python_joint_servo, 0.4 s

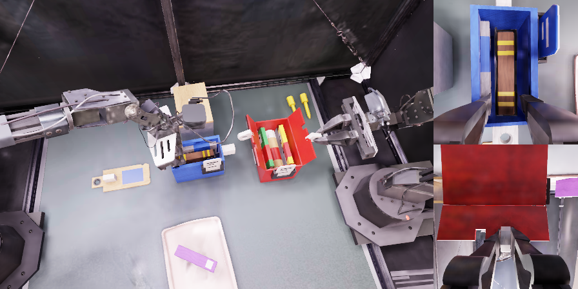R joints -111 -6 69 64 86 -155, 154 -323 130, 0 97 -26, -100 0 -1, 10. L joints 25 18 5 -14 51 26, 168 14 101, -9 -31 -95, -99 -5 11, 30. Camera -122 -38 732, 43 -6 -90, -14 -99 0
right.servo_j([-1.935, -0.105, 1.203, 1.119, 1.498, -2.712])
right.gripper.move(0.010)
left.servo_j([0.442, 0.318, 0.083, -0.252, 0.898, 0.450])
left.gripper.move(0.030)

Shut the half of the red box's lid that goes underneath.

right.servo_j([-1.622, -0.509, 1.125, 1.017, 1.262, -2.128])
right.gripper.move(0.008)
left.servo_j([0.440, 0.319, 0.078, -0.254, 0.901, 0.449])
left.gripper.move(0.033)
